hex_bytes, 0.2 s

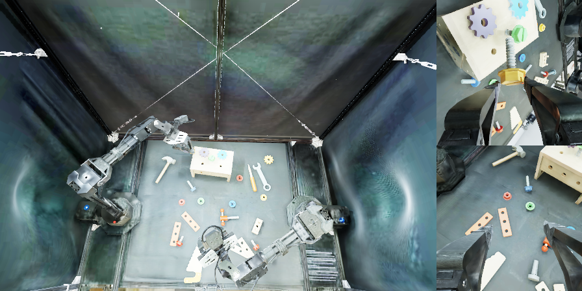R -17 969 98, -46 58 68, 83 -1 56, 59. L -103 1001 453, 62 76 -19, 68 -65 -34, 26. Camera 1240, 2 90 44, 100 -3 0

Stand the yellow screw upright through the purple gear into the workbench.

80080080080080080000084B8388097F37F462FCB8
